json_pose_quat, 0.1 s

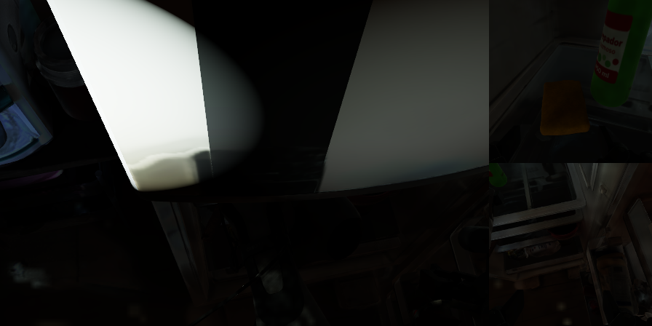R 243 -309 256, 48 0 -88, 0 -100 0, 89. L 541 1 41, 73 42 -54, 50 -86 -1, 89. Camera 35 -14 1091, 39 2 -92, 6 -100 0
{"right": {"position": [0.243, -0.309, 0.256], "rotation": [0.001, -0.969, 0.000, -0.248], "gripper": 0.089}, "left": {"position": [0.541, 0.001, 0.041], "rotation": [0.127, -0.848, -0.227, -0.462], "gripper": 0.089}}

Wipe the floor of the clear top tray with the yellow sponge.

{"left": {"position": [0.545, 0.002, 0.037], "rotation": [0.130, -0.847, -0.238, -0.457]}}
